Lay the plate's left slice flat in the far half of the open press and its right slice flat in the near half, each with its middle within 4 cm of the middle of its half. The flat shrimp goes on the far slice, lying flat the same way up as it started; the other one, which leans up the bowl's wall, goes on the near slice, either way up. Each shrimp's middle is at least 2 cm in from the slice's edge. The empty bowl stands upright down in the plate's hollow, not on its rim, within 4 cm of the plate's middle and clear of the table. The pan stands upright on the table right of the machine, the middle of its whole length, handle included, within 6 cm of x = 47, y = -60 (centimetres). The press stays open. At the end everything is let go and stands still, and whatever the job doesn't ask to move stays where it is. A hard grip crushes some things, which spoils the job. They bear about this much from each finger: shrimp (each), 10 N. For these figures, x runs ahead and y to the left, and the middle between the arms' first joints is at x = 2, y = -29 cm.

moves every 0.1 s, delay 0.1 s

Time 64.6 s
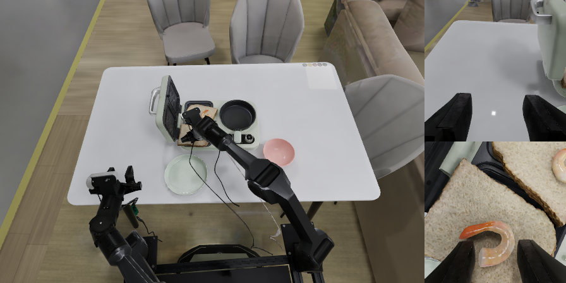C561 R479720382480589541590500544037 L420687331493538592600501508043

R492477507506500507500
R493474506506500507500
R494471504506500507500
R498467499506500507500
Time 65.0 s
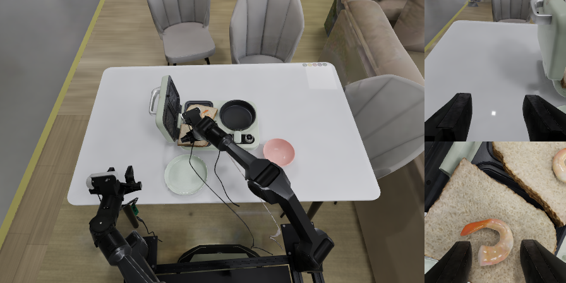C561 R479720382480589541590500544039 L420687331493538592600501508043

R501463495505500507500
R505464489505500507500
R508467485506500507500
R503472491506500507500
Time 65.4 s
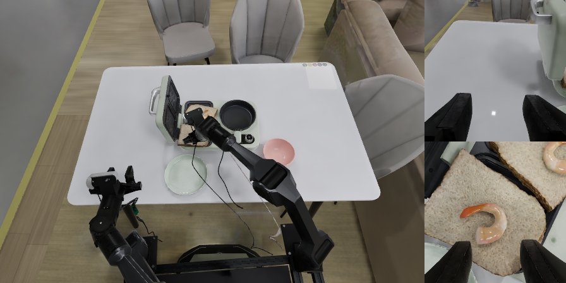C561 R483716377481590540590500544039 L420687331493538592600501508043

R497476499507500507500
R493479506507500507500
R492481507506500507500
R492481507506500507500
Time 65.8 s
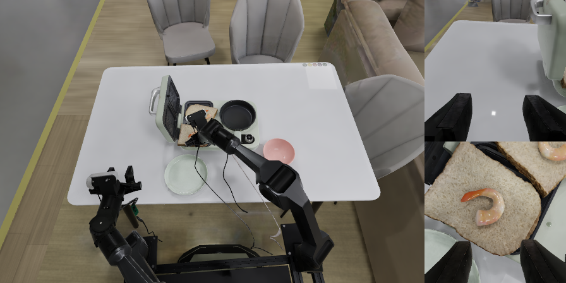C561 R485714374480589540590500544039 L420687331493538592600501508043

R493481507506500507500
R494484506505500506500
R496489504503500503500
R498495503
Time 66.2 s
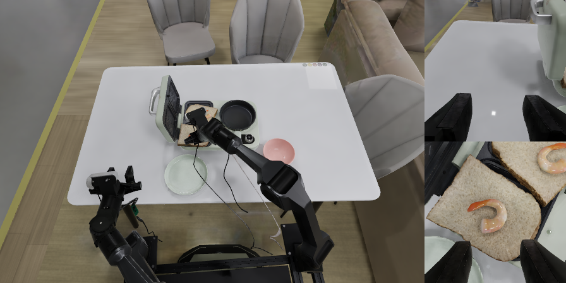C561 R483711375476587544590502545039 L420687331493538592600501508043

R499498502
hold
hold
hold
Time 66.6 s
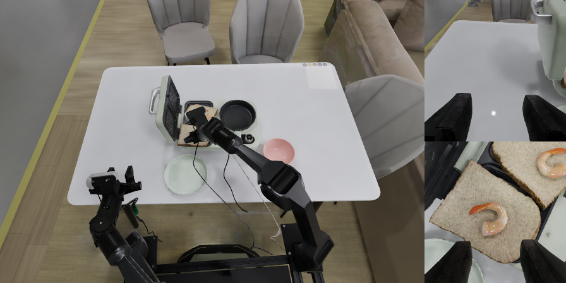C561 R483710376475586545590503545039 L420687331493538592600501508043

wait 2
R501502499
R501503499
R501503500
R514501497496507501500
R528500494493514502500
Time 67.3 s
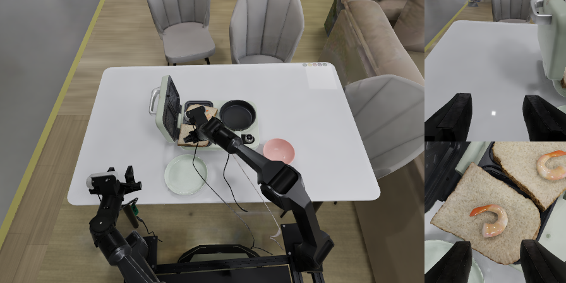C561 R483709376475586545590503544039 L420687331493538592600501508043

R548499490489524504495
R562497489487531505495
R569499487486536506500
R571503485486537506500
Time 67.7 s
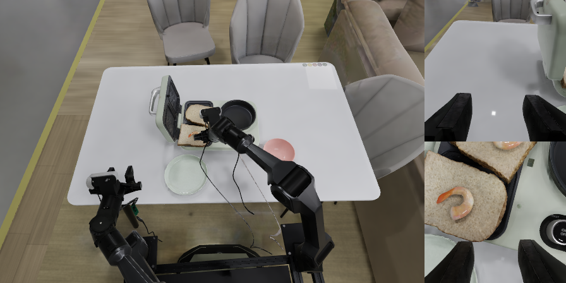C561 R497709373483590541598510519036 L420687331493538592600501508043

R570509482486538507500
R569513480485538507500
R567517479485538507500
R565519478486538507500
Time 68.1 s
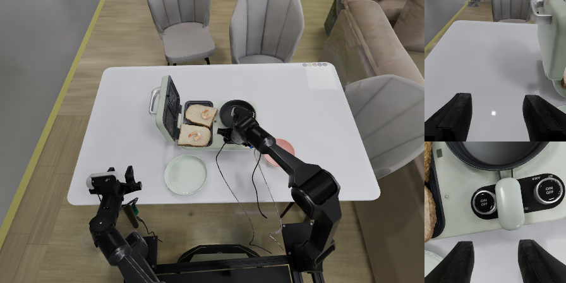C561 R520709368492593535595518475036 L420687331493538592600501508043

R563521475486538507500
R561523474486539508500
R557523474487539508500
R554523474488538508500
